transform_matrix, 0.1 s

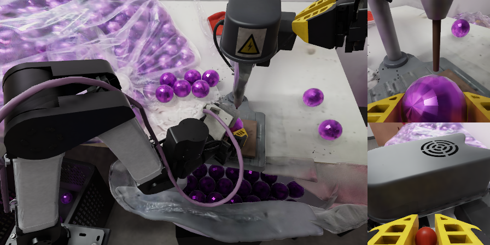R 309 -128 326, 35 87 -34, 93 -38 -3, 15. L 292 -43 61, 77 -60 -23, -61 -79 -1, 50. Camera -77 1 550, 60 12 -79, 12 -99 -5
right matrix: 0.152 0.925 0.348 0.309 0.308 -0.378 0.873 -0.128 0.939 -0.025 -0.343 0.326; gripper: 0.015
left matrix: 0.181 -0.614 0.768 0.292 -0.147 -0.789 -0.597 -0.043 0.972 -0.005 -0.233 0.061; gripper: 0.050

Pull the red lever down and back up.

right matrix: -0.031 0.912 0.409 0.287 0.328 -0.377 0.866 -0.124 0.944 0.161 -0.288 0.319; gripper: 0.011
left matrix: 0.181 -0.614 0.768 0.292 -0.147 -0.789 -0.597 -0.043 0.973 -0.005 -0.233 0.061; gripper: 0.046
